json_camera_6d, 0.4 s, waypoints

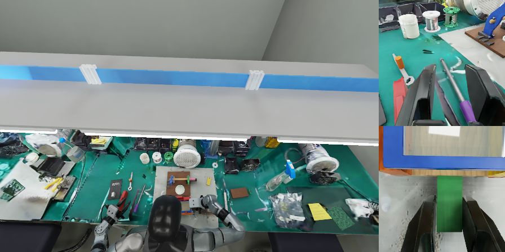R 34 518 972, -52 57 64, -6 -76 64, 20. L -365 443 893, 47 -52 71, 87 41 -28, 29. Camera 1090, 2 -64 -76
{"right": {"position": [0.034, 0.518, 0.972], "rotation": [-0.853, -0.298, -0.428, -0.055, -0.764, 0.643], "gripper": 0.020}, "left": {"position": [-0.365, 0.443, 0.893], "rotation": [0.149, -0.750, -0.644, 0.870, 0.410, -0.276], "gripper": 0.029}}

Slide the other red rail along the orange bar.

{"right": {"position": [0.034, 0.518, 0.972], "rotation": [-0.853, -0.298, -0.429, -0.056, -0.764, 0.642], "gripper": 0.000}, "left": {"position": [-0.432, 0.495, 0.902], "rotation": [0.051, -0.820, -0.571, 0.991, 0.112, -0.072], "gripper": 0.030}}
